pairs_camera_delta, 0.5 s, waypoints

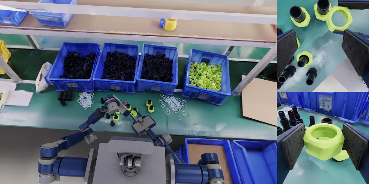R -34 169 1261, -54 -54 65, 83 -45 32, 47. L -93 133 1213, 24 32 92, 66 64 -39, 60. Camera 1246, 3 -55 -84

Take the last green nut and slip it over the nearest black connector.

R: position x=-20 y=-1 z=-4 rotation rx=+0.2 ry=-1.8 rz=-3.0 grip=-6 | L: position x=+3 y=+1 z=+0 rotation rx=-0.1 ry=-0.1 rz=+0.1 grip=+1
